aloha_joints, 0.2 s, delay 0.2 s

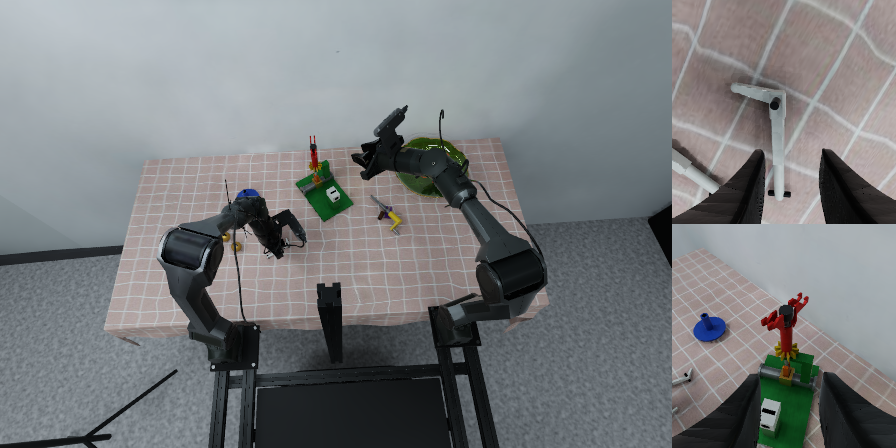R joints 15 80 -67 52 34 -62, 372 -87 304, 60 62 -50, 72 -69 0, 31. L joints -19 102 -51 -16 45 55, 254 165 40, -6 -13 -99, -90 -42 11, 27. Camera -187 8 1011, 46 -2 -89, -8 -100 -2
[-0.329, 1.784, -0.894, -0.283, 0.778, 0.964, 0.27, 0.253, 1.402, -1.162, 0.899, 0.589, -1.081, 0.32]

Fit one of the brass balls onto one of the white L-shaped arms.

[-0.325, 1.818, -0.863, -0.335, 0.680, 1.013, 0.28, 0.253, 1.402, -1.162, 0.899, 0.589, -1.081, 0.32]
